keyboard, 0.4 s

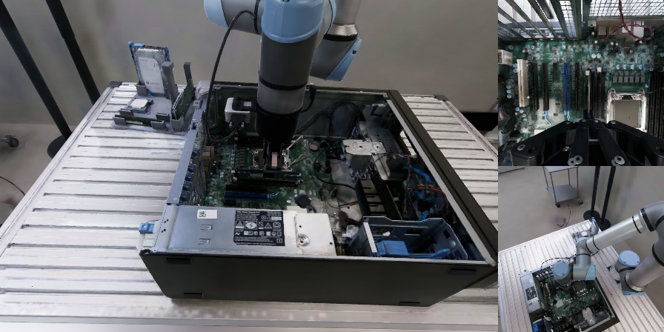R 60 402 370, 0 100 1, 4 -1 100, 3. Camera 468, 3 72 69, 100 -4 0

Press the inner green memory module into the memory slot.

> d1 f3 x3
